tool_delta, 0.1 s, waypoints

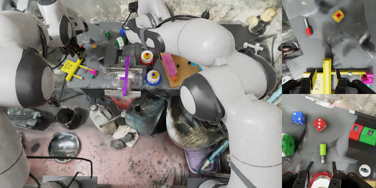R 20 823 672, -6 97 24, 95 -2 30, 39. L -324 862 577, 1 100 0, 92 -1 -39, 41. Camera 922, 1 92 39, 100 -1 0

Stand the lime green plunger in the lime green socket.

R504493533502502499499 L500500500501501499499
